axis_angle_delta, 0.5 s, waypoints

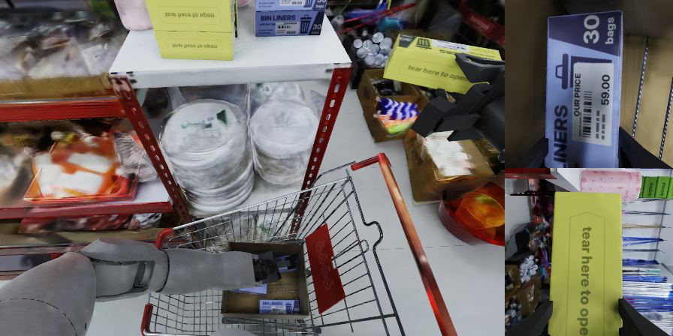R 560 -79 39, 87 49 -1, 1 0 100, 46. L 427 109 -752, 42 -21 -88, -81 -53 -26, 49. Base. Head 21 53. Camera 134 79 254, 56 22 -80, 36 -93 -1

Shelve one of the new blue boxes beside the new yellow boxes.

right position: 0.0 0.1 0.1; gripper: 2.9
left position: -1.4 -0.5 3.5; rotation: -0.77 -0.02 -0.64 0.4; gripper: 2.8
base: 0.0 0.0 0.0
